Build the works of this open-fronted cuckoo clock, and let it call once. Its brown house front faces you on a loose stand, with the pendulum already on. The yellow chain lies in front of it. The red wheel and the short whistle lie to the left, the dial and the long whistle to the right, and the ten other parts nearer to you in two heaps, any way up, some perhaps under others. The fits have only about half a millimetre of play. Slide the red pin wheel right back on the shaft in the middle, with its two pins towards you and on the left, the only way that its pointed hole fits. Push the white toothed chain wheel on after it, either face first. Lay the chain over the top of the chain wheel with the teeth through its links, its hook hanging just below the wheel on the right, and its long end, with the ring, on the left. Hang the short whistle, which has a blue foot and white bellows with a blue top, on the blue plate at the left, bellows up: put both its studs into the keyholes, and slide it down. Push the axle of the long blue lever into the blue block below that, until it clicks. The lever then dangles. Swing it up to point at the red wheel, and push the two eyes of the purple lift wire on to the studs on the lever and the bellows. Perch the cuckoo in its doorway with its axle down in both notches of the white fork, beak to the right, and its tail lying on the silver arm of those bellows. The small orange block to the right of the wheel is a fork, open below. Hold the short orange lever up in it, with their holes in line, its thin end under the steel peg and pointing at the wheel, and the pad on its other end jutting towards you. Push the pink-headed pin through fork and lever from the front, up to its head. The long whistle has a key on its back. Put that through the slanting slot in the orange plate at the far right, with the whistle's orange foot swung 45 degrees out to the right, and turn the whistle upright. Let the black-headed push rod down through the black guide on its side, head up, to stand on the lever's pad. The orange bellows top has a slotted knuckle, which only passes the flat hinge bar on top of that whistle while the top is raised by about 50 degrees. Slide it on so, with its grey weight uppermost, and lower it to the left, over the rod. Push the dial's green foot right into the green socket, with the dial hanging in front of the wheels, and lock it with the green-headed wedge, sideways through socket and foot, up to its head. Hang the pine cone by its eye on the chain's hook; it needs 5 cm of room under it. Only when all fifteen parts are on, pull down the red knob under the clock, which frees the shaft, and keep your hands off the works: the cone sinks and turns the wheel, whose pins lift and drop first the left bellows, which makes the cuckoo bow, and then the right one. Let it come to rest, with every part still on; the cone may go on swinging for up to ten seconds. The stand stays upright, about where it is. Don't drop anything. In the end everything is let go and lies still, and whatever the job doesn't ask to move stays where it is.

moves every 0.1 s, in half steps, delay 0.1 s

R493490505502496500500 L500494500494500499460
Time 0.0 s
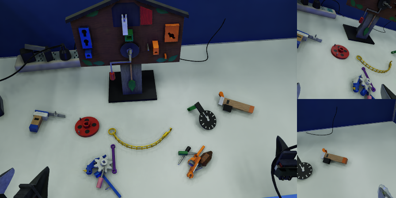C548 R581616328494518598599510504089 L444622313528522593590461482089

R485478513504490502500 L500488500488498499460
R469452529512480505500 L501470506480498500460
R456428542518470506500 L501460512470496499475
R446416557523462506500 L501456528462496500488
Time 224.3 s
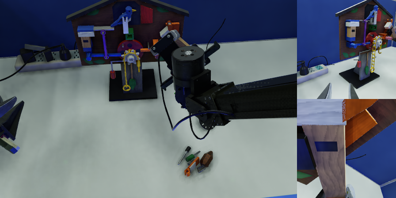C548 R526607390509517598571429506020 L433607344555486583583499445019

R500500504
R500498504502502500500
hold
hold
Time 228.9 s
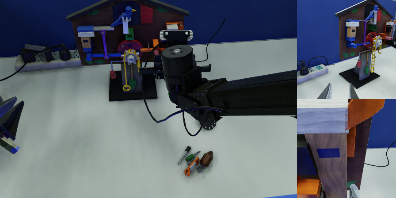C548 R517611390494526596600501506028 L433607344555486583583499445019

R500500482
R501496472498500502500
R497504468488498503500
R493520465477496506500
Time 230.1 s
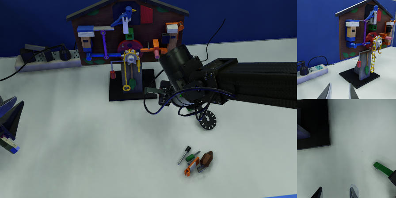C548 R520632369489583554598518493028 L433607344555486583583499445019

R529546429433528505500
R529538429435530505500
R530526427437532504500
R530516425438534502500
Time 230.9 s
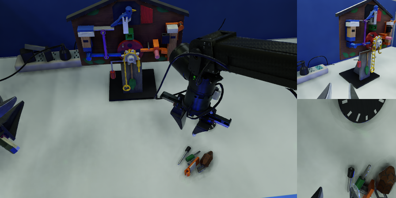C548 R529638350492599492585503448028 L433607344555486583583499445019

R507498475484508496500
R506500484490504497500
R503500488494500497500
R503500488
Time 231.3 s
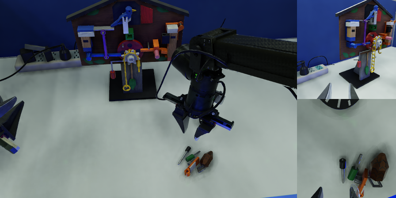C548 R529638348493599488583500444028 L433607344555486583583499445019

R503500488
R503500490
R503500492
R500500496
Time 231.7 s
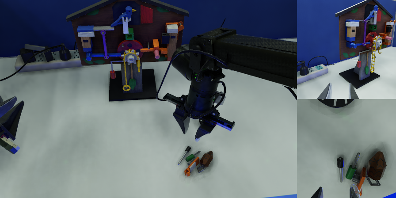C548 R530638347493599486583498445028 L433607344555486583583499445019

hold
hold
hold
R500510500500502500493
R500518500500502502493
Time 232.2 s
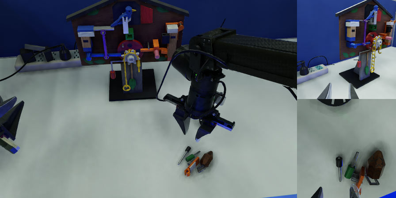C548 R530638347493599486583498444025 L433607344555486583583499445019

R500534502
R498540504
R498536504
R498528504
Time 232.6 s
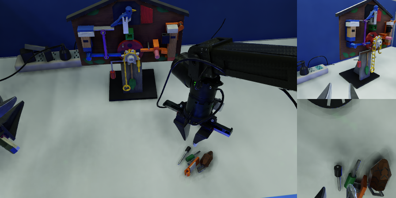C548 R529645347493599485583497444022 L433607344555486583583499445019

R500524504
R500522502
R500518502
R500512502
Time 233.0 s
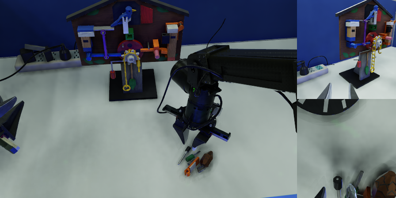C548 R529649347493599485583498444022 L433607344555486583583499445019

R498514500
R498516500
R500512500
R500508500
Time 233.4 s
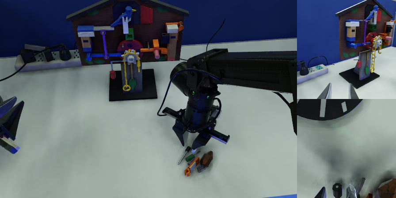C548 R529651347493599486583498444022 L433607344555486583583499445019

R498506500
R498504500
hold
hold
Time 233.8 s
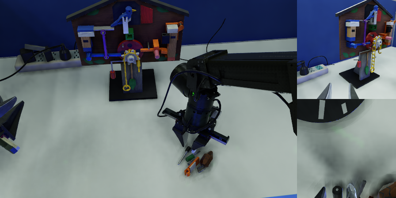C548 R529651347493599486583498444022 L433607344555486583583499445019

hold
hold
R500502500500500500479
R500500500500500500479
R500500500500500500493
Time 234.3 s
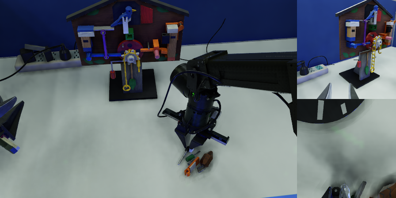C548 R529651347493599486583498444009 L433607344555486583583499445019

R500500500500500500493
R500500500500500500493
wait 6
R500498500
R500494500
R500482500
R500468500
R498450502
R498434504504498502493
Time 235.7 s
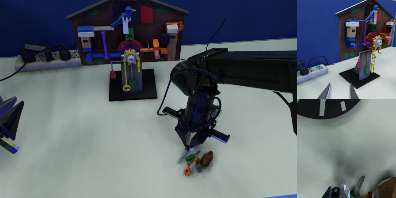C548 R529648347493599485583497444009 L433607344555486583583499445019

R494432516514492505493
R491436525521484506493
R483448545535472508493
R476456560547466509493
